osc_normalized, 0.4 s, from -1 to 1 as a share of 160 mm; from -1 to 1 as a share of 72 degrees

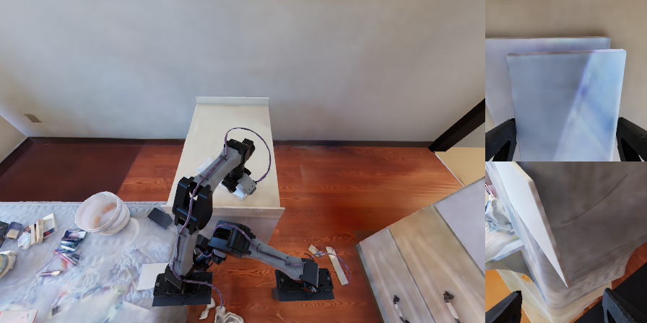R 66 266 30, -45 73 -52, 5 -56 -83, 58. L 358 29 334, 2 3 -100, -78 63 0, 71. Camera -78 30 1046, 63 -4 -78, -3 -100 2

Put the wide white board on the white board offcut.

[0.000, 0.000, 0.000, 0.000, 0.000, 0.000, -0.31, -0.004, 0.001, -0.003, 0.000, 0.000, 0.000, 0.32]
